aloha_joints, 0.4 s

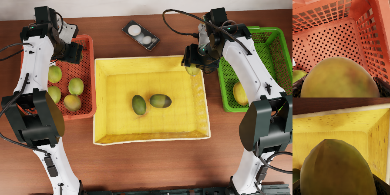R joints 7 117 102 -62 -17 16, 436 -141 140, 17 32 -93, -7 -94 -34, 61. L joints 6 129 115 -60 6 18, 506 290 114, 29 -7 -95, -23 -97 0, 65. Camera 41 24 898, 35 0 -94, -4 -100 -1
[0.112, 2.249, 2.009, -1.040, 0.097, 0.323, 0.73, 0.130, 2.040, 1.781, -1.090, -0.292, 0.275, 0.68]

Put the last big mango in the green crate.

[0.138, 2.302, 1.852, -0.819, -0.039, 0.414, 0.67, 0.021, 2.067, 1.882, -1.144, -0.233, 0.160, 0.63]
